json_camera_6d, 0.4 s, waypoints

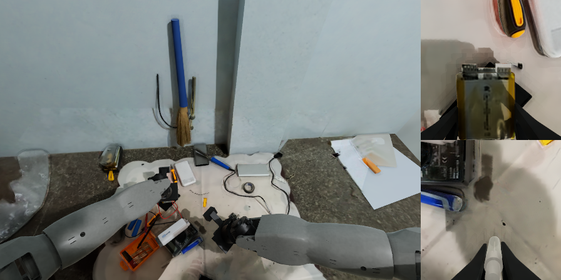R 32 352 770, -33 42 84, 65 -54 53, 14. L -183 239 895, -5 40 92, 99 -8 8, 51. Base. Camera 850, 0 -69 -72
{"right": {"position": [0.032, 0.352, 0.770], "rotation": [-0.681, -0.725, 0.099, 0.653, -0.542, 0.529], "gripper": 0.014}, "left": {"position": [-0.183, 0.239, 0.895], "rotation": [-0.105, -0.914, 0.391, 0.993, -0.078, 0.084], "gripper": 0.051}, "base": [0.000, 0.000, 0.000]}

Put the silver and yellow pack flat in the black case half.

{"right": {"position": [0.029, 0.321, 0.739], "rotation": [-0.679, -0.727, 0.105, 0.651, -0.531, 0.542], "gripper": 0.008}, "left": {"position": [-0.183, 0.224, 0.883], "rotation": [-0.108, -0.908, 0.406, 0.993, -0.083, 0.079], "gripper": 0.041}, "base": [0.000, 0.000, -0.001]}
